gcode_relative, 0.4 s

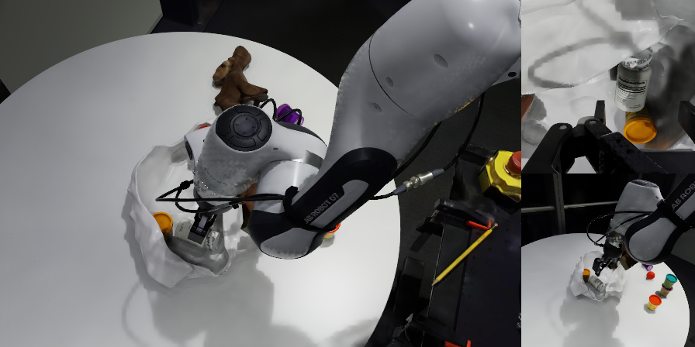R 630 106 123, 25 2 -97, -4 100 0, 67. Camera 391 425 972, 18 -46 -87, -93 -37 0

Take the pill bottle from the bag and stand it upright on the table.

G91 G1 X0.2 Y0.1 Z-0.9 A0.0 B0.0 C0.0 S66.4
